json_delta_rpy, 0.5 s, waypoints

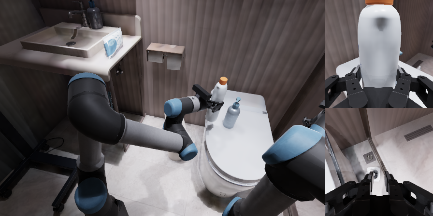R 556 -557 567, 43 -19 -88, -42 -91 -1, 21. L 538 -74 669, 72 -65 -25, -68 -73 -4, 58. Camera -196 -1 1234, 71 21 -67, 28 -96 0

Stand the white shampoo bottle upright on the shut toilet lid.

{"right": {"position": {"x": -0.1, "y": -0.3, "z": -0.6}, "rotation": {"roll": 0.0, "pitch": 0.2, "yaw": 0.0}}, "left": {"position": {"x": -69.1, "y": -77.9, "z": -57.9}, "rotation": {"roll": -0.5, "pitch": -0.8, "yaw": -6.9}, "grip": 0.22}}
